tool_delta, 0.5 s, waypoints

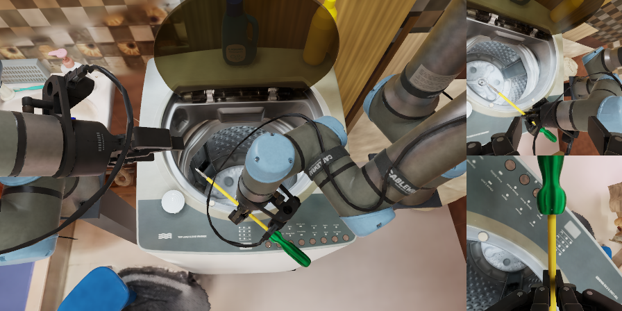R 17 770 185, -11 99 -8, -65 -14 -75, 9. L -122 471 219, 63 71 31, 76 -65 -5, 78. Camera 824, -2 92 40, 100 2 0

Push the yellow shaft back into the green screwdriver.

R524502532520505439491 L500500500500500500499
